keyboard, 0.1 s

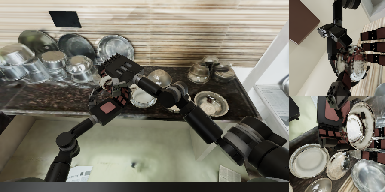R -157 484 494, -90 41 -16, -9 18 98, 78, tips -34 87 164, 11 178 201, -3 198 172, -14 211 140. L -190 494 500, -21 -39 90, -97 17 -15, 77, tips -27 -96 159, 0 -184 189, -13 -202 161, -18 -214 129. Base. Camera 685, 0 75 66, 100 1 0

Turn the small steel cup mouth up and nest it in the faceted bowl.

R> x1 thumb -1 0 -1 L> s1 z16 index 3 -4 3 middle 6 -5 3 ring 7 -6 3
